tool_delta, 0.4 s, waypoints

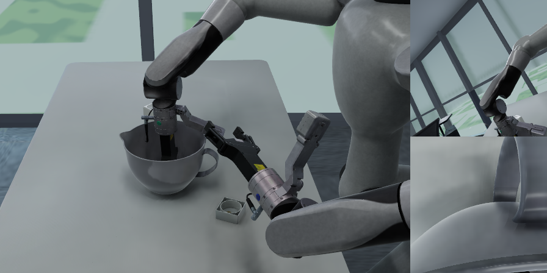R -90 788 1162, 5 100 -1, -19 0 -98, 25. L 39 498 882, -44 -22 87, 75 44 49, 68. Camera 806, 0 50 87, 100 0 0

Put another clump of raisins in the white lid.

R500500500500500500499 L500500500500500500501
